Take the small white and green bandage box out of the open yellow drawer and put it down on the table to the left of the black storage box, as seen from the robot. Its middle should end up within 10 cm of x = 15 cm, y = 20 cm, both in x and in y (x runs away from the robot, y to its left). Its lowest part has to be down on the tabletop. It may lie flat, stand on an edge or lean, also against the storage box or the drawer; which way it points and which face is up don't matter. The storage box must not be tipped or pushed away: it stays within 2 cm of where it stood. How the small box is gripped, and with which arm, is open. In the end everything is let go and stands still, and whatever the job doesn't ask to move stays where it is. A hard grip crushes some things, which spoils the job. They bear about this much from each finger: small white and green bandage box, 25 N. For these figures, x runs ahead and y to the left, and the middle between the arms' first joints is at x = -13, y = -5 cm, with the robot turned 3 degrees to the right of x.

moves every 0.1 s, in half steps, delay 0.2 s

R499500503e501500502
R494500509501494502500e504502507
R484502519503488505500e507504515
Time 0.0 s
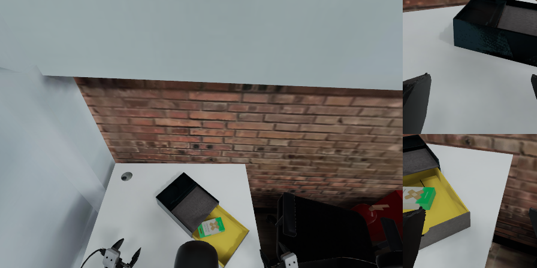C547 R575722305466527590594504534080e558730241 L437726309540528587591495459080e451733243

R475502532506482506500e512506523
R464502541506474506500e514506531
R455502549506468506500e518506538
R444502555507464508500e521506546
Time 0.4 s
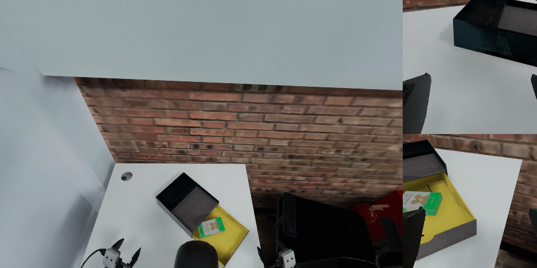C547 R571722310457523587590506543080e560731245 L437726309540528587591495459080e451733243

R434504557507460508500e520506551
R424504560505454504500e519504559
R414504559504450500500e522500564
R407506554503448498500e522496566
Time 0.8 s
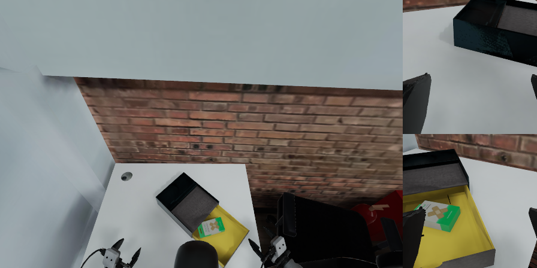C547 R561722321437516576578507562080e563732253 L437726309540528587591495459080e451733243

R401508549501446495500e518492568
R399510542501446490500e516486572
R400516535500446484500e516482572
R403522526497448480500e513476572
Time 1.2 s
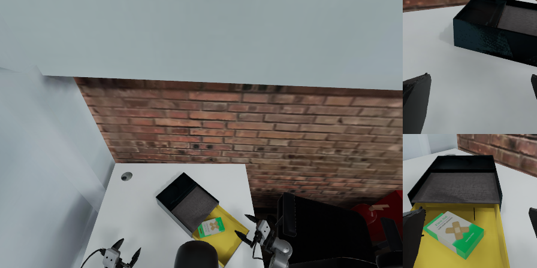C547 R544723330417517553555504584080e566731266 L437726309540528587591495459080e451733243

R411528519496448474500e512472570
R418532512496452470500e509468569
R432538508497456464500e507464566
R447542504498460462500e506460560
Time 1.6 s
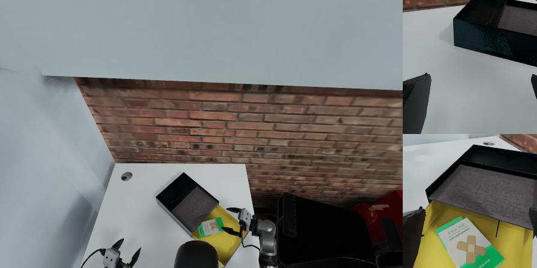C547 R529727334408530526527500596080e568726278 L437726309540528587591495459080e451733243

R463544504498464462500e505458555
R477542505498468459500e503456552
R492542507498472459500e502456546
R505538509501478460500e502456541
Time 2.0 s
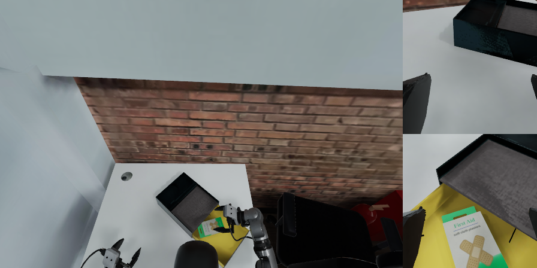C547 R521735335414551504505499600080e569719287 L437726309540528587591495459080e451733243

R516534511502482461500e502458534
R522528513502486464500e502462529
R525520515504488467500e499464526
R528514516504492472500e501468521
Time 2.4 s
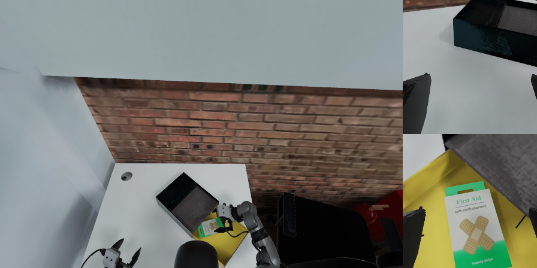C547 R523742336429570493492501600080e570713294 L437726309540528587591495459080e451733243

R527506517505494478500e500472516
R521500515504496484500e498478513
R514494515505498490500e499484510
R507488515507500496500e500490507
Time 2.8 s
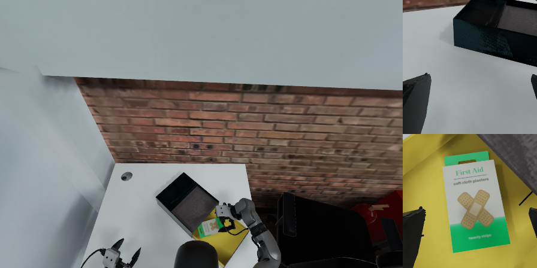C547 R527746336440580490488504599080e570709296 L437726309540528587591495459080e451733243

R502484515506500499500
R499482514507500500500
R499482514507500500500
R498482513508500502500
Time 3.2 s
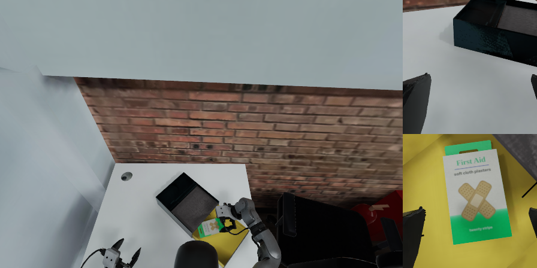C547 R528747337443581489487504599080e570708297 L437726309540528587591495459080e451733243

R497484511505500501500
R498488508
R499494505
hold
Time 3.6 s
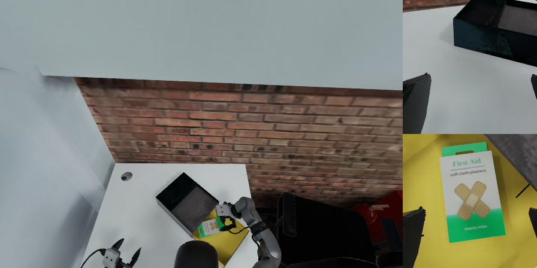C547 R528745338442581491487501599080e570707297 L437726309540528587591495459080e451733243

hold
hold
hold
R495510496501494495500
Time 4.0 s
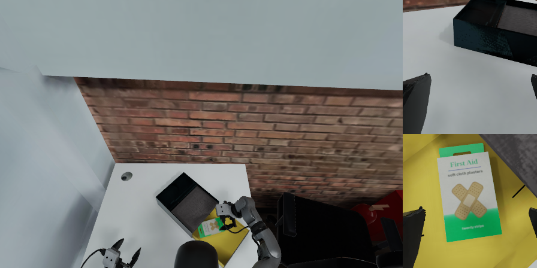C547 R528745338442581492487501599080e569707297 L437726309540528587591495459080e451733243

R493520492503490489500
R491528489503486486500
R492530491503486486500
R496528493502486487500e495488510
R497526495502488487500e496484512
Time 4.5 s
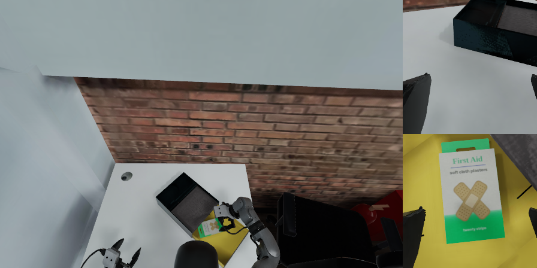C547 R527748337448585490482501598080e568707298 L437726309540528587591495459080e451733243

R499528491500490488500
R498524489498494492500
R499518494
R501518497
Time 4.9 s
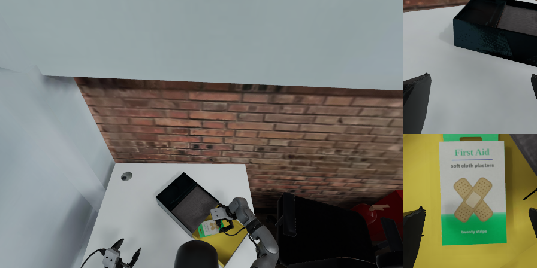C547 R527752337455588488476501597080e567706300 L437726309540528587591495459080e451733243

R502518499
R501518497
R500518496e501494502
R500518496e501492502
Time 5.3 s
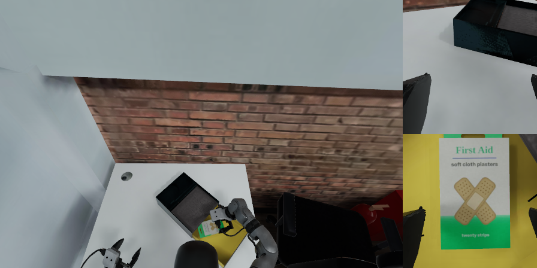C547 R526753337455588488475501597080e567706300 L437726309540528587591495459080e451733243

R501518495
R501516495
R501514497
R500514496
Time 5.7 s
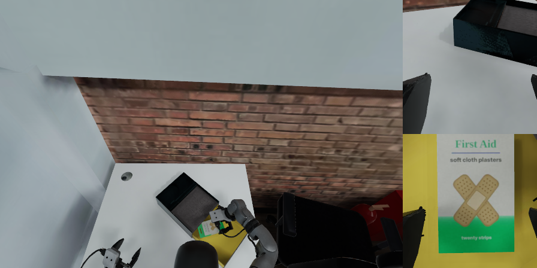C547 R527756337456589488475500597080e567706300 L437726309540528587591495459080e451733243

R499518494
R500516496
R500516496
R502516496
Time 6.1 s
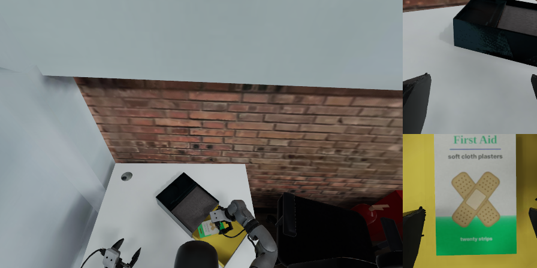C547 R526758337455589488475500597080e566706300 L437726309540528587591495459080e451733243

R501512495497500499495
R501510495497500499495
R501508495499500498490
R501506495500500500490
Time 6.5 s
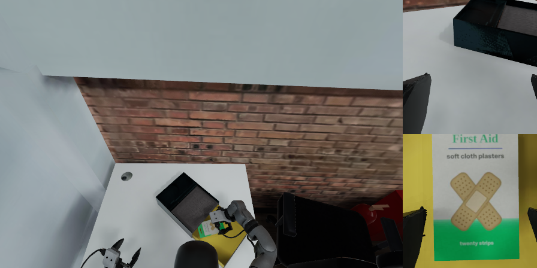C547 R526759337455588488475501597076e566707300 L437726309540528587591495459080e451733243

R501506495499498498490
R502506496497500499490
R502504496499500498490
R502502499500500500490
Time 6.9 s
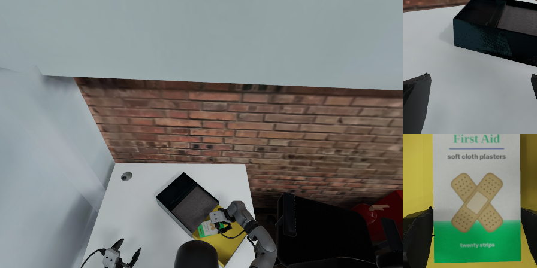C547 R526759337455588488475501597062e566707300 L437726309540528587591495459080e451733243

R501502497500500500490
R501502497500500500490
R502502499500500500495
R501502497500500500495
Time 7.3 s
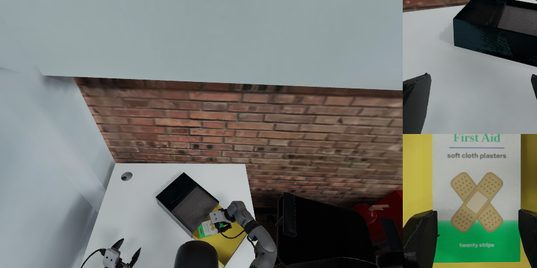C547 R526759337455588488475500597058e566707300 L437726309540528587591495459080e451733243

R502502499497500499495
R500502500497500499505
hold
hold
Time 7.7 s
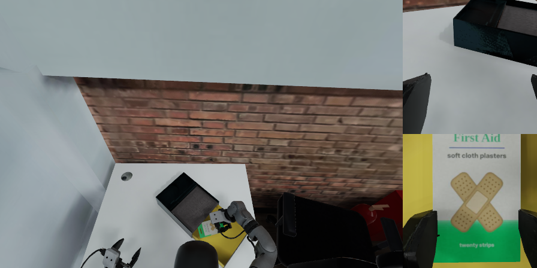C547 R526759337455588487475501597058e566707300 L437726309540528587591495459080e451733243

R513490490
R525478483
R536458471500502504500
R531438470502502511500
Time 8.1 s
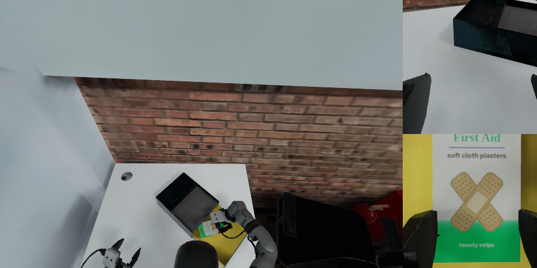C547 R530759335457589487476502597058e568706299 L437726309540528587591495459080e451733243

R509428473500502516500
R487426475498500520500
R452426478497500523500
R431426479498502520500
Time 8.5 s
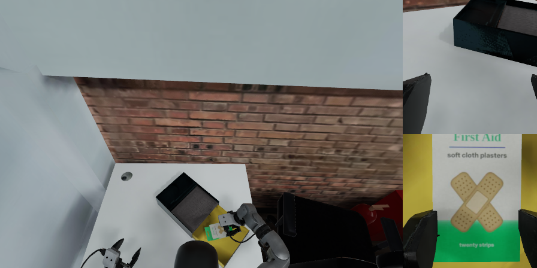C547 R534750330452587487477502597058e575702294 L437726309540528587591495459080e451733243

R431444483499502514500e499478510
R450462491501504509500e496480509
R463478492
R464484491
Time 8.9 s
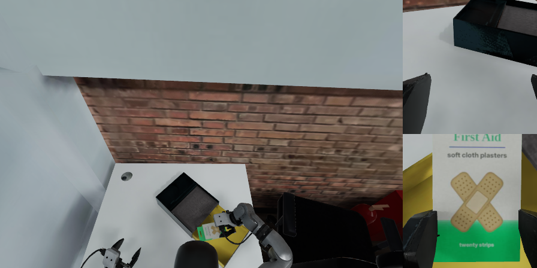C547 R525741326445583487478501598058e576699294 L437726309540528587591495459080e451733243

R463482492
R463482492
R464482494502500503500
R464482494
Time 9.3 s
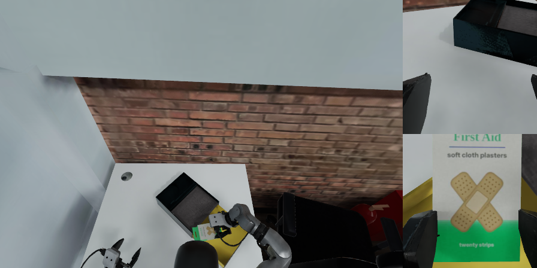C547 R519739325445582487479502598058e574698296 L437726309540528587591495459080e451733243

R464482494
R462482495
R462484495500502504500
R462486495
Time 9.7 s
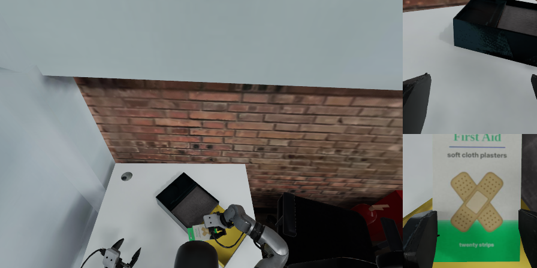C547 R514737323445582487479502598058e572698298 L437726309540528587591495459080e451733243

R462484495
R461482498
R463482497
R463484497
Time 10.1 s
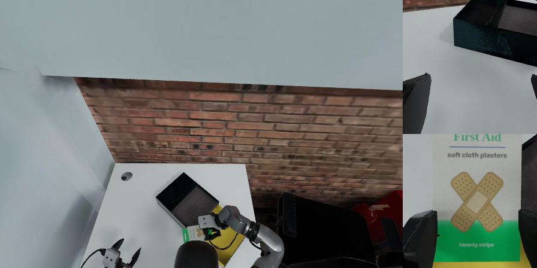C547 R508736322444582487480502598058e569698301 L437726309540528587591495459080e451733243

R463484497504502502500
R463486497504504502500
R463486497502506503500
R461486498502506503500
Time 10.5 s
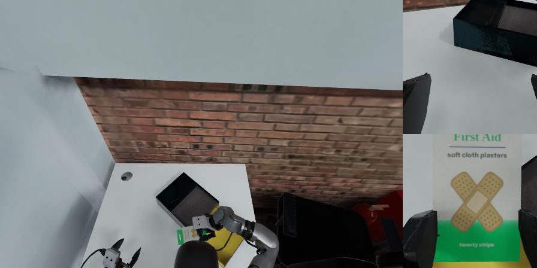C547 R502736321444582488481502598058e565699304 L437726309540528587591495459080e451733243

R461484498502506503500
R461486498502506503500
R463486497502506503500
R463486497502506503500
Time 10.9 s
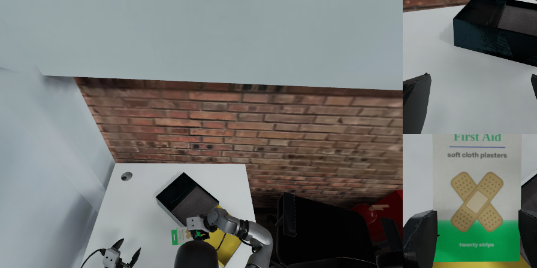C547 R496735320444582490485502599058e560700306 L437726309540528587591495459080e451733243

R464488498504508502500
R462492500502510503500
R463494501501512502500
R462494502501512502500
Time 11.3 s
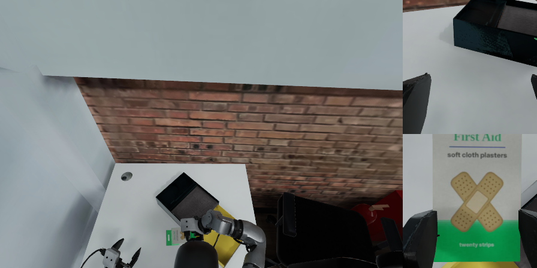C547 R491735319443582493489502599058e555702308 L437726309540528587591495459080e451733243

R464496503501512502500
R464496503502512503500
R464496503502514503500
R473496502501510502500e477500505
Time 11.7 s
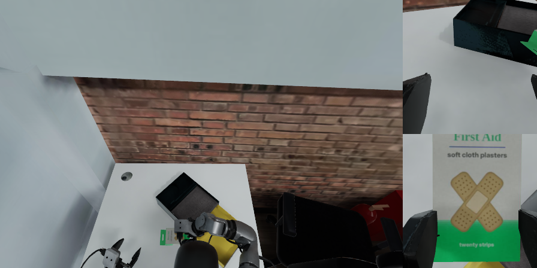C547 R484736318443582496496501600058e548704309 L437726309540528587591495459080e451733243

R477500505501510502500e482496504
R475508506500510500500
R468514501498512501500
R468516501500512500500
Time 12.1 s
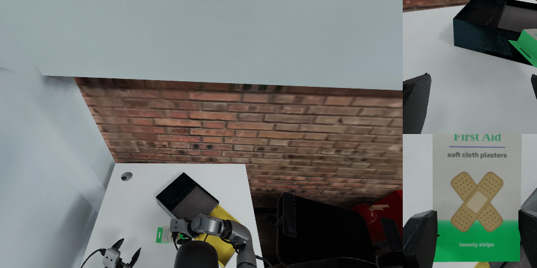C547 R480737319443582501503500600058e543706309 L437726309540528587591495459080e451733243

R470514504500514500500
R470510509501514502500e476500498
R470510509501514502500e482494501
R472514503499510498500
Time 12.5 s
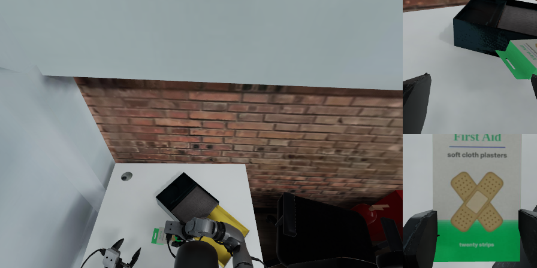C547 R475740319444583506511500599058e537709309 L437726309540528587591495459080e451733243

R468516498499508498500
R469518500498508497500
R470518504498508497500
R472520508500508496500e475488501
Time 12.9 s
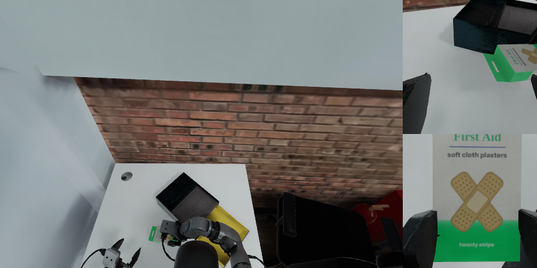C547 R471744320447584508517501598058e533708308 L437726309540528587591495459080e451733243

R471518510502510496500e475484501
R471518502500508496500
R473518498498508497500
R474516499
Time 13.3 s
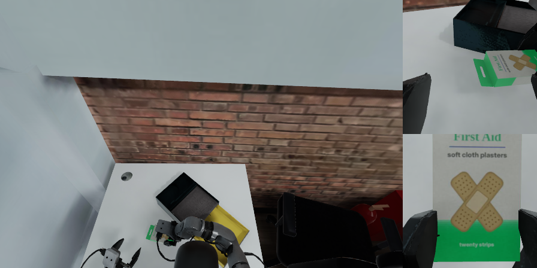C547 R468748322451587512524500597058e529707308 L437726309540528587591495459080e451733243

R476516503499502498500
R477516505
R477514505501502497500
R479512504
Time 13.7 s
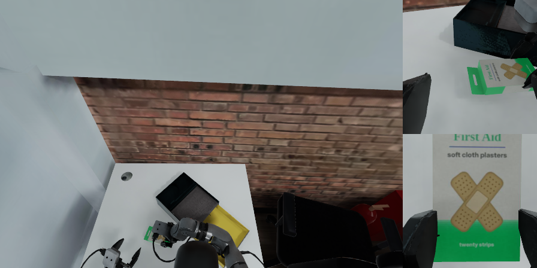C547 R464752322454588511526501597058e525707307 L437726309540528587591495459080e451733243

R479510501
R480510503502500499500
R482508501
R482506501
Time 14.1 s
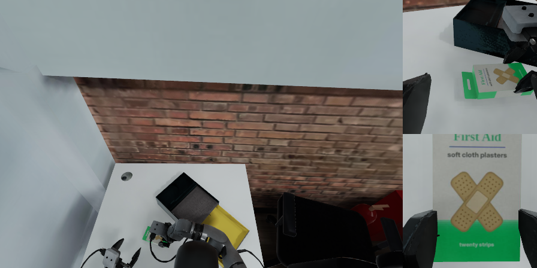C547 R462755322455589512528502596058e522707306 L437726309540528587591495459080e451733243

R484506500
R487502501503500501500
R487502498
R488504500
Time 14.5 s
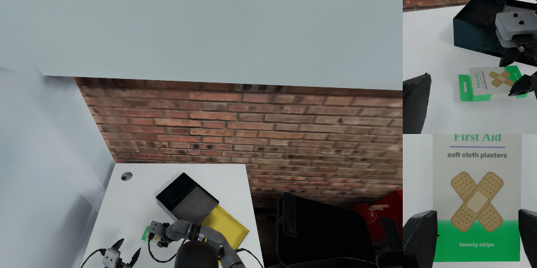C547 R461757323456589512529501596058e519706305 L437726309540528587591495459080e451733243

R488504500
R487506498
R487506498
R488506496
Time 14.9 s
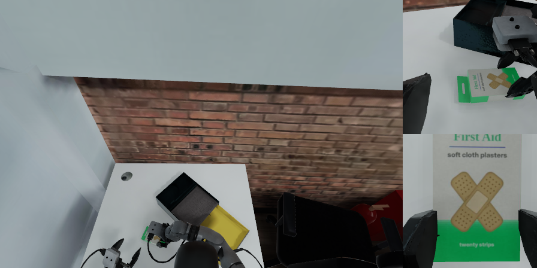C547 R460758323457589513529501596058e518706304 L437726309540528587591495459080e451733243

R489506497
R488506496
R489508497
R489506497
